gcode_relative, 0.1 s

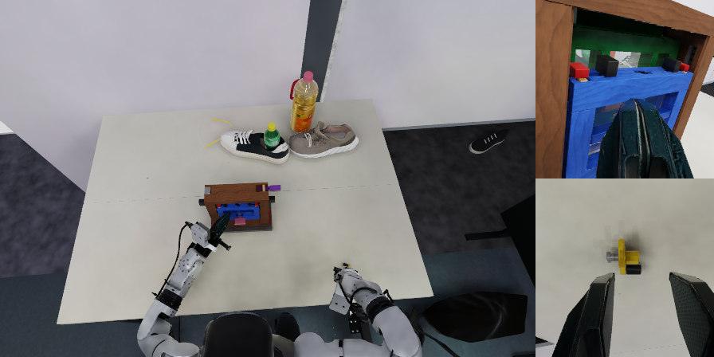R 210 -287 60, 30 -14 -95, 41 91 -1, 34. L 380 60 160, 78 -61 15, -63 -76 17, 0. Camera 36 -40 1035, 47 -3 -88, -5 -100 1

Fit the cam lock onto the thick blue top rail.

T1 G91 G1 X-0.6 Y-0.8 Z-0.7 A-0.3 B0.0 C0.1 S35.4
